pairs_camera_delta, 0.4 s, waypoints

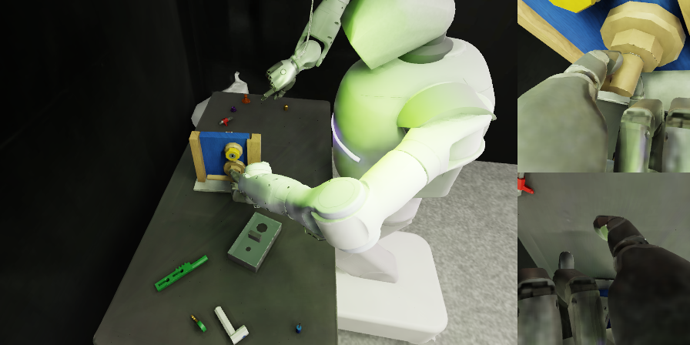R 45 -303 1204, -41 39 83, 86 -13 49, 39, tips -53 -66 200, -51 -114 199, -29 -73 101, -9 -76 96, 11 -84 87. L -90 10 1030, -32 -59 74, 15 74 66, 17, tips -42 84 192, -44 112 194, -23 80 98, -2 81 92, 15 86 84. Camera 826, 0 -70 -72

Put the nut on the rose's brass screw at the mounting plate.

R: position x=+58 y=-25 z=+125 rotation rx=-3.7 ry=+22.5 rz=+13.3 grip=-1 thumb thumb_x=+0 thumb_y=+0 thumb_z=+0 | L: position x=+0 y=+0 z=+0 grip=-17 thumb thumb_x=+0 thumb_y=-1 thumb_z=+0 index index_x=+0 index_y=-1 index_z=+0 middle middle_x=+0 middle_y=+0 middle_z=+0
